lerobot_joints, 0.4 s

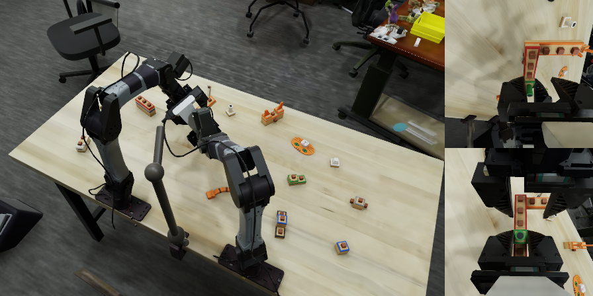R joints 50 97 62 0 8 -27, 338 121 127, 61 53 -58, 79 -43 43, 31. L joints -5 92 83 -61 18 -65, 364 158 159, 30 -33 -89, 78 -46 43, 66. Camera -382 -345 1064, 56 29 -78, 47 -88 0
{"right_j1.pos": 50.4, "right_j2.pos": 97.5, "right_j3.pos": 61.9, "right_j4.pos": -0.4, "right_j5.pos": 7.8, "right_j6.pos": -26.8, "right_grip.pos": 33, "left_j1.pos": -5.0, "left_j2.pos": 92.3, "left_j3.pos": 83.3, "left_j4.pos": -60.8, "left_j5.pos": 18.0, "left_j6.pos": -65.3, "left_grip.pos": 71}

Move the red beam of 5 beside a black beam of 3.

{"right_j1.pos": 50.5, "right_j2.pos": 95.9, "right_j3.pos": 62.4, "right_j4.pos": 2.3, "right_j5.pos": 9.8, "right_j6.pos": -27.1, "right_grip.pos": 0, "left_j1.pos": -6.1, "left_j2.pos": 94.2, "left_j3.pos": 78.7, "left_j4.pos": -55.0, "left_j5.pos": 19.8, "left_j6.pos": -66.9, "left_grip.pos": 70}
